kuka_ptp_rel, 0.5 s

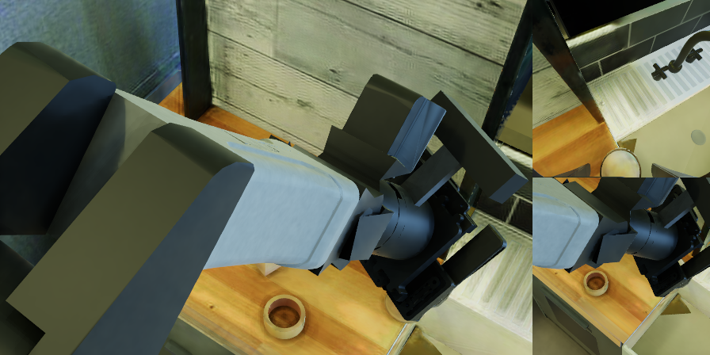R joints -3 95 45 1 19 20, 369 -60 70, 60 -35 -71, -50 -86 0, 66. Camera 16 -131 633, 51 34 -79, 56 -83 0

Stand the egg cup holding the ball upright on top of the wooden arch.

PTP_REL {A1 -0.45, A2 2.58, A3 -0.74, A4 3.48, A5 -0.30, A6 -0.36}
GRIP(65.2)
